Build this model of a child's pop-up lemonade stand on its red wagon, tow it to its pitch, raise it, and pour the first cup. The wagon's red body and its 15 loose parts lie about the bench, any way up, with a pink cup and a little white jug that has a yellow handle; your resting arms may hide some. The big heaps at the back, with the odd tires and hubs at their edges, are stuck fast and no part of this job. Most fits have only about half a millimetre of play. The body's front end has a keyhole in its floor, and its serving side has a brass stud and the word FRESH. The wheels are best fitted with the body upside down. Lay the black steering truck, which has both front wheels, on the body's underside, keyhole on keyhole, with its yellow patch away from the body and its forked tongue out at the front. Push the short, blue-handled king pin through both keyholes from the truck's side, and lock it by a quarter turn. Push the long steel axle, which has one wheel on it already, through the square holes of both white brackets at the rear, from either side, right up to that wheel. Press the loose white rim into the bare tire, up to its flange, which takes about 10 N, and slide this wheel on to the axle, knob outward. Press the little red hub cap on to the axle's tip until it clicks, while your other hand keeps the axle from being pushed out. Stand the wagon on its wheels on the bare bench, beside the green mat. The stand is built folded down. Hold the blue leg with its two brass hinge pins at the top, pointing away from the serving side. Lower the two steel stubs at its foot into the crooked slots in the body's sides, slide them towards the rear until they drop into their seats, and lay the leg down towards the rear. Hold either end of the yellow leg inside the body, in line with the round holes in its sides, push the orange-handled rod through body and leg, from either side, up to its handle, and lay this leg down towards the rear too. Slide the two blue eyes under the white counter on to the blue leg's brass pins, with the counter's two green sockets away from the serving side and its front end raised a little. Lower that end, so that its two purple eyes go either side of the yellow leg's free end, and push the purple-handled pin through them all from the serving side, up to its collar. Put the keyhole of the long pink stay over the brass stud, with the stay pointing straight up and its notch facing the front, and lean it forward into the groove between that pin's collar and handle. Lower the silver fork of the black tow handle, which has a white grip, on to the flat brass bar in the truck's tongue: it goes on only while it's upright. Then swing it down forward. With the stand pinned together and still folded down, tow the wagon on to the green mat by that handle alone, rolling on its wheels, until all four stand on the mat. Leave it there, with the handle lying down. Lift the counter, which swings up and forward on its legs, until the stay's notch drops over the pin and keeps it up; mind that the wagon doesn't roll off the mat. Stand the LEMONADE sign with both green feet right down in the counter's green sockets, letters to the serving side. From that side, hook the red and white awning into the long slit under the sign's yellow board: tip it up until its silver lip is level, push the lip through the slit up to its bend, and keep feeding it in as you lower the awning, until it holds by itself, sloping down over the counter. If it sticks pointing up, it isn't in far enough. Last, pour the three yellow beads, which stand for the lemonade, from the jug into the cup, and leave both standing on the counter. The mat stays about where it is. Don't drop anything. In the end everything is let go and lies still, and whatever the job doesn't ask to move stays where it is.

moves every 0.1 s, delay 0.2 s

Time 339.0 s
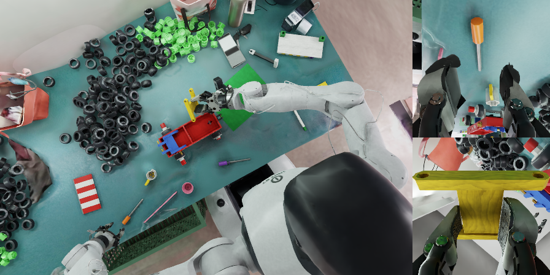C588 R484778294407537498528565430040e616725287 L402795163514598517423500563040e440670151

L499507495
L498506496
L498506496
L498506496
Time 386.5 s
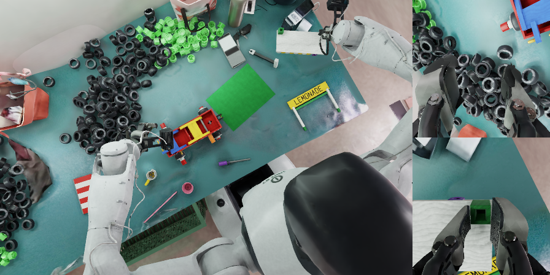C588 R623776370501590543600501496021e655676286 L449748268521587545505545411043e442656170

R489479496500498501490e509499494 L502496510506496500500
R485475490499497501490e510498492 L500493516509494501500
R477469491500497503490 L502492517509494501500
R473480489500496502490 L502492516508493500500
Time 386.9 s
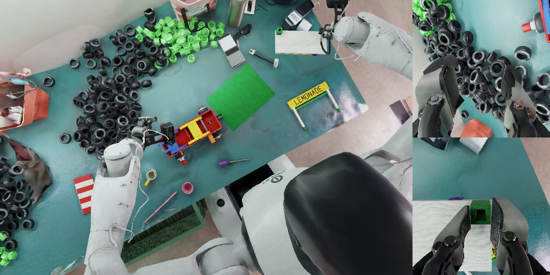C588 R618767366499591541600502499021e658673284 L450746275516581556511555417043e441657169

R470491486499496502490 L502492515508492499500
R468497482498496502490 L502493515509492500500
R480497490 L502497508505495500500
R480500489499497501490 L502497507504495499500
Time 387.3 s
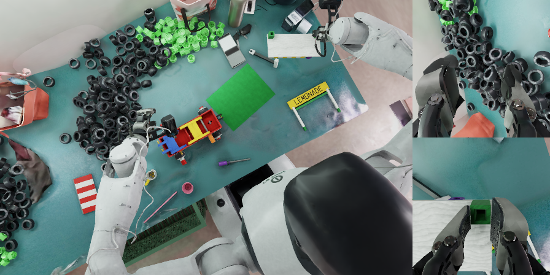C588 R606762360494592539600505503021e658671283 L449742282508573568520566427043e441659168

R474500485499497501490 L499493511506492499500
R467500481498496501490 L501493512507491499500
R480500489 L502497507504495500500
R480500489500497501490e496502503 L502498506503495499500
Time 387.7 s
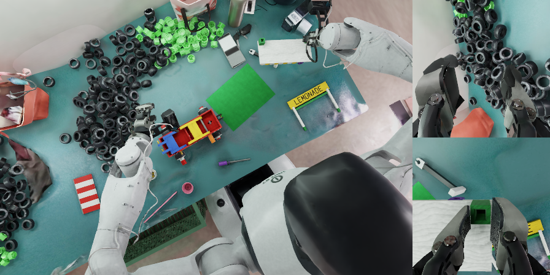C588 R596762355492593537600506507021e656670285 L449739286501567574528571436043e440660168

R474500485499497501490 L499494509505491498500e498507502
R467500480498496502490 L501494510505490498500e498507504
R480500490499497501490 L502497506503494499500
R481501489499497501490 L502498505502495499500
